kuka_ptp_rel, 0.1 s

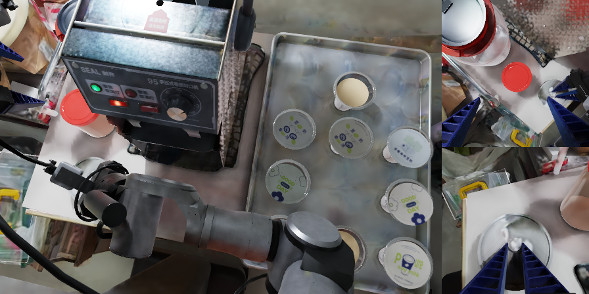R joints -41 -23 72 -114 -25 52 -74, 216 173 48, 15 74 -65, 97 -23 -4, 22. L joints 80 123 94 -120 106 62 92, 363 234 250, 23 -26 -94, -74 -67 0, 103. Camera 186 -174 710, 24 9 -97, 18 -98 -5

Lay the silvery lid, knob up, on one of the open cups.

R: PTP_REL {A1 -1.89, A2 -4.20, A3 -0.70, A4 -4.42, A5 -5.27, A6 0.80, A7 -1.09}
R: GRIP(15.8)
L: GRIP(103.2)
